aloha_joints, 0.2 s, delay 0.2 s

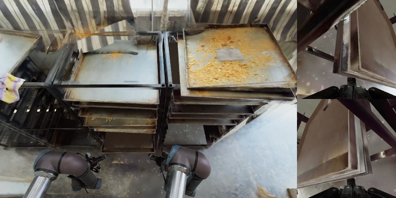R joints 73 13 94 -224 -41 -170, 548 -132 292, 50 64 -58, 0 -67 -74, 1. L joints 86 15 87 -235 -127 147, 546 242 292, 50 -64 -58, 0 -67 74, 1. Camera 266 -125 1674, 53 0 -85, 0 -100 -1
[1.497, 0.264, 1.510, -4.106, -2.217, 2.571, 0.01, 1.269, 0.226, 1.636, -3.905, -0.708, -2.968, 0.01]

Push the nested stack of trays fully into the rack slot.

[1.505, 0.244, 1.405, -3.981, -2.223, 2.578, 0.01, 1.302, 0.201, 1.527, -3.808, -0.724, -2.924, 0.00]
